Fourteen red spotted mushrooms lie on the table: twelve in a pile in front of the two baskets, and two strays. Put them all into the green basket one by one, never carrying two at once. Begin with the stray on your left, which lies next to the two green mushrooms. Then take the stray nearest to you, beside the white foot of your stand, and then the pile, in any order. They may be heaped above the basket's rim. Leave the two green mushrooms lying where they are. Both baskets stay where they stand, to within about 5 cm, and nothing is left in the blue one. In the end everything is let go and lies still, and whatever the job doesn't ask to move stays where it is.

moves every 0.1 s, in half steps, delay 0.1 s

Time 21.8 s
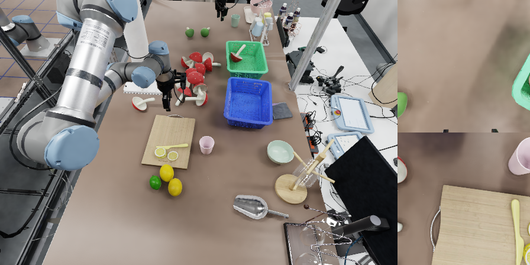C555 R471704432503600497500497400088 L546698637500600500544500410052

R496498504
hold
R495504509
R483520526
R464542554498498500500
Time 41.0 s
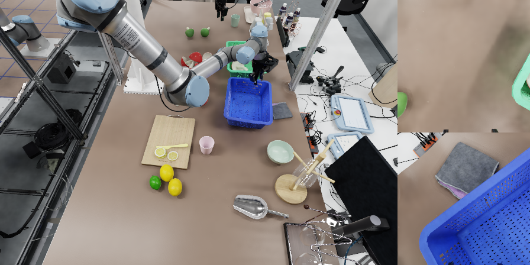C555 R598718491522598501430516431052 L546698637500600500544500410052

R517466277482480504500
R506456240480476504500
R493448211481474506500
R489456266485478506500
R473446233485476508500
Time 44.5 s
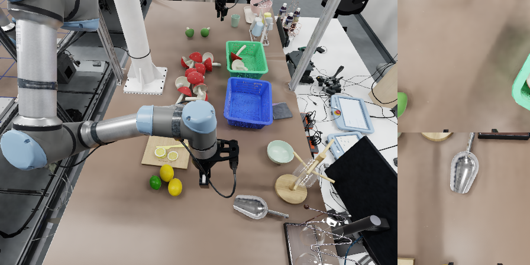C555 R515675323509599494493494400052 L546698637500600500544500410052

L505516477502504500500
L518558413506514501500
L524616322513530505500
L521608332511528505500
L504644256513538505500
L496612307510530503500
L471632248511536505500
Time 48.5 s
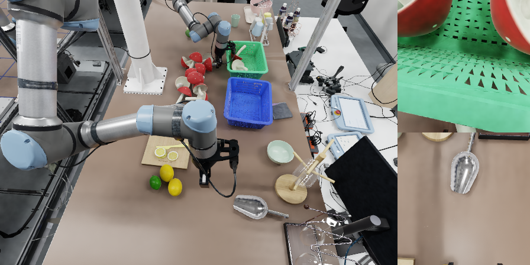C555 R515675323509599494493494400052 L542751576493598516511517402052

L498508504
L500506502500500500460
L500504502500500500472
L500496502500500500481
L500490502500500500481
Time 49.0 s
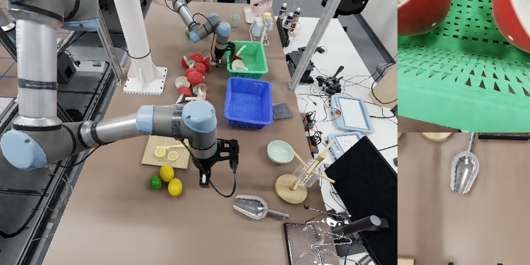C555 R515675323509599494493494400052 L542752576493598516511517402019

L500478502500500500481
L502466502
L502456502
L504450502
L504448502
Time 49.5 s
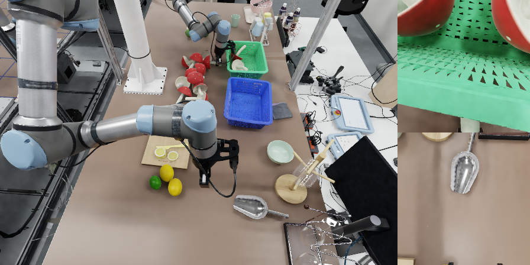C555 R515675323509599494493494400052 L541749576493598517511517402019

L506448501
L508448501
L510448501
L510446499
L512446497
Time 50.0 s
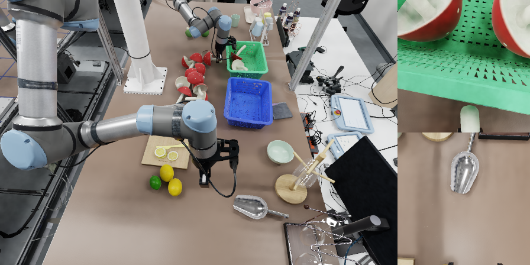C555 R515675323509599494493494400052 L542742576493598517511517402019

L512446497
L512446497
L514446498
L516448498
L518448498
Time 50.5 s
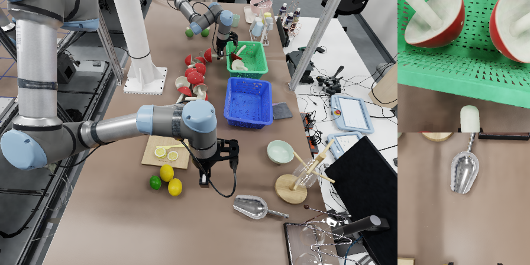C555 R515675323509599494493494400052 L543734576493598517511517402019

L520448496
L520448496
L520448496
L522450495
L524450497
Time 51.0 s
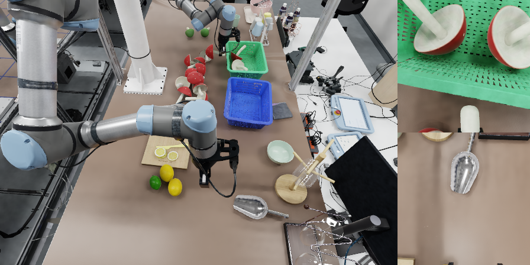C555 R515675323509599494493494400052 L546727576493598517511517402019

L526450497
L528452497
L528452497
L528452495
L530454495
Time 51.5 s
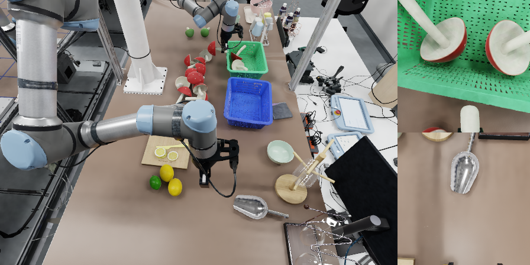C555 R515675323509599494493494400052 L549721576493598517511517402019

L530454495
L532456496
L532456496
L530462497
L522472497
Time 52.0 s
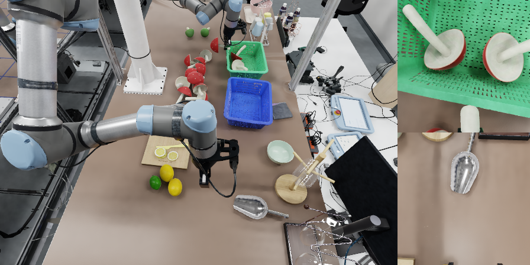C555 R515675323509599494493494400052 L553715575493598517511517402019

L516480498
L510488499
L506492499
L504494500
hold
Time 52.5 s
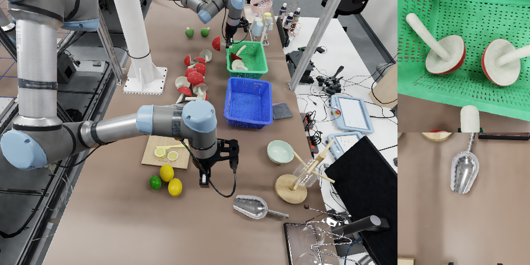C555 R515675323509599494493494400052 L556712575493598517511517402019

hold
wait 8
L502504500500498500490
L512506497502490498490
L525512493504480496490
L545518489505468491490
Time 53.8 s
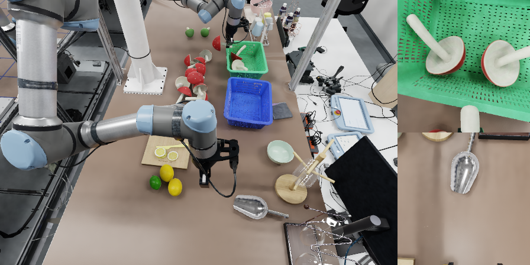C555 R515675323509599494493494400052 L556712574494598516512517402019

L564522483507454487490
L582526480506442485490
L598528481508430481490
L610530479508422479490
L619530480509416477490
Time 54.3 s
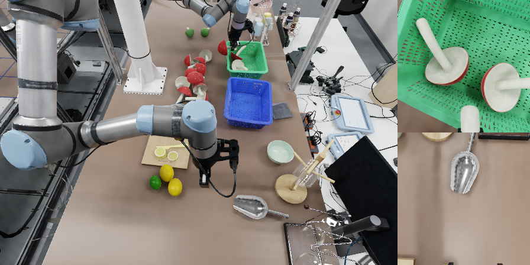C555 R515675323509599494493494400052 L565716572495598518537519409019

L623528482509410475490
L623528486509408473490
L622524490507408471490
L618522492507408471490
L612518497507412471490
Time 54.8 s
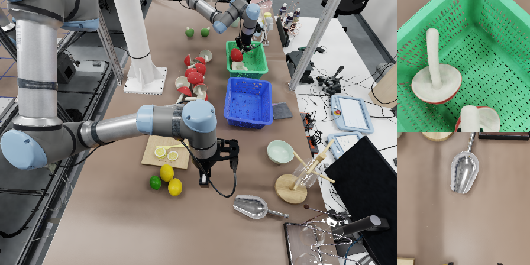C555 R515675323509599494493494400052 L583721570499598522575515436019

L603514500505418473490
L593510501505426475490
L579506503504436479490
L565504503502448482490
L547500503500462486490
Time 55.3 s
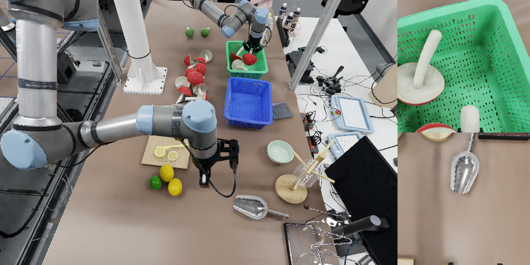C555 R515675323509599494493494400052 L597724569502597525596505472019

L532498502501476492490
L520496502499486494490
L512496501500492498490
L508494501
L506494501
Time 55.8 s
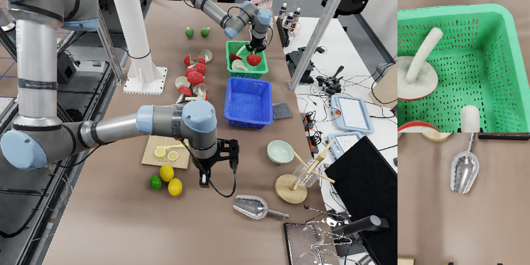C555 R515675323509599494493494400052 L601725570503597526599501485019

L504494500
L504496500
hold
hold
hold
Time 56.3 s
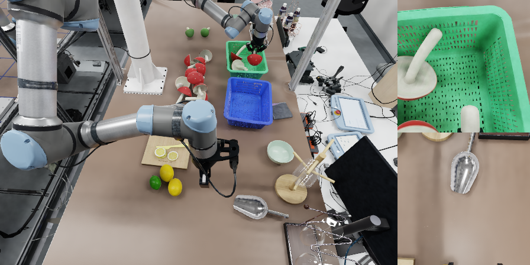C555 R515675323509599494493494400052 L602724570503597525599500486019

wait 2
L496512504
L497524508
L496534515
L494534515
L494540515
L494542515
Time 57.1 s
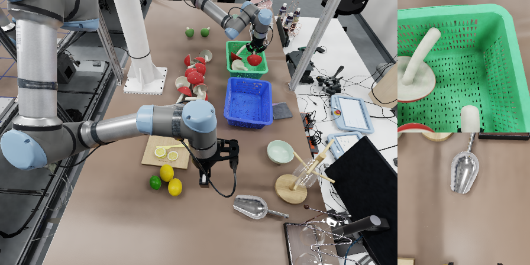C555 R515675323509599494493494400052 L602726571503597525599500486019

L494548515
L493540513
L493542511
L493544511
L495548511
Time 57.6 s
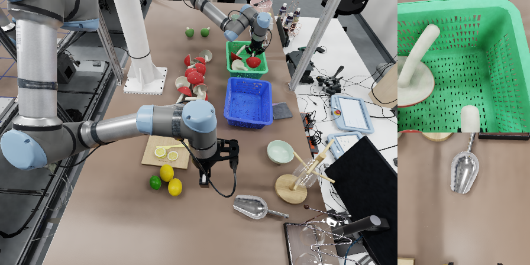C555 R515675323509599494493494400052 L602731572503597525599500486019

L495542509
L495544507
L495546507
L494548505
L496540502
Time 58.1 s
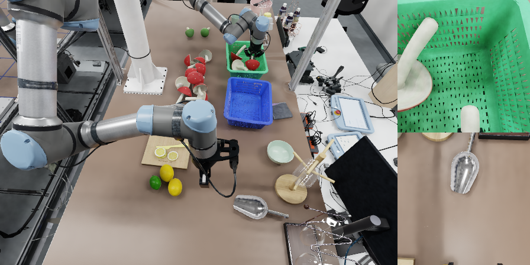C555 R515675323509599494493494400052 L602737574503597525599500486019

L496536498
L498532498
L498530496
L498528498
L496522496500500500533
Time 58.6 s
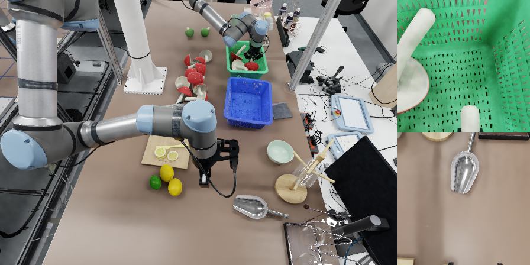C555 R515675323509599494493494400052 L602742574503597525599501486019

L496514496500500500533
L496508496500500500533
L496504496500500500533
L496494496500500500528
L497484494500500500513
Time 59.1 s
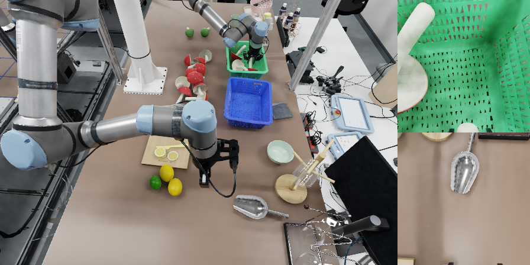C555 R515675323509599494493494400052 L601744574503597525599500486045

L497472494
L498464496
L498458498
L500454502
L500454502
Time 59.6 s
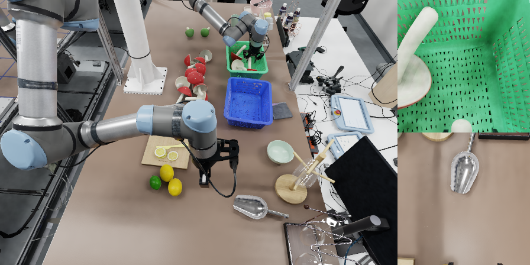C555 R515675323509599494493494400052 L601740572503597525599500486052

L500452502
L500452502
L500452502
L500452502
L500452504
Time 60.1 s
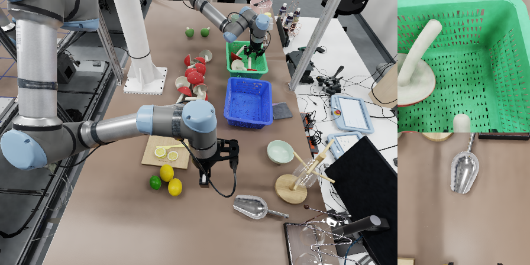C555 R515675323509599494493494400052 L601733572503597525599500486052

L500454504
L501466506
L501478506
L501488506
L501494506
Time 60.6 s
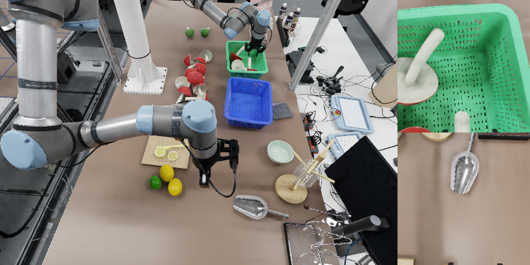C555 R515675323509599494493494400052 L601727572503597525599500486052

L500498504
hold
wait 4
L494502501
L474500501498500502500
L444494504495498507500
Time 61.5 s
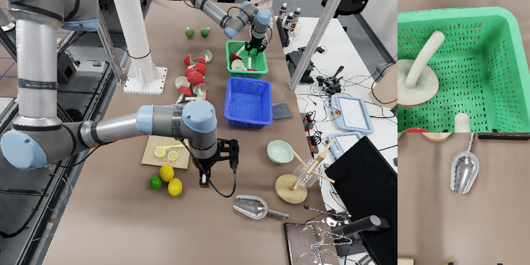C555 R515675323509599494493494400052 L601726573503597525599500486052

L408488507491496511500
L372482511488496516500
L343472518486494520500
L320462527484494522500
L304452533485494524500
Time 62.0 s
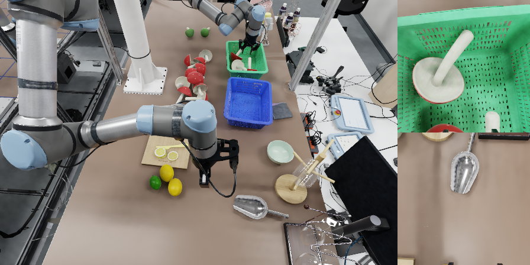C555 R515675323509599494493494400052 L587724574497598521599506488052

L301444537485494524500
L311442540486494522500
L333446537488494519500
L370456529492496515500
L414470520493496509500
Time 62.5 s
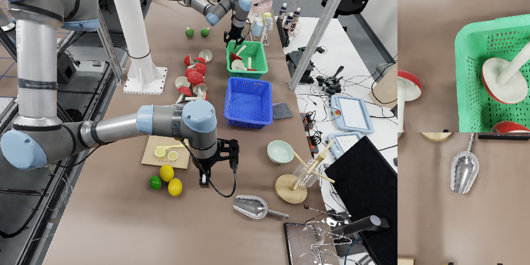C555 R515675323509599494493494400052 L560716580485598513598516490052

L447482510497498506500
L470490505
L484496502
L492498499
L494500499
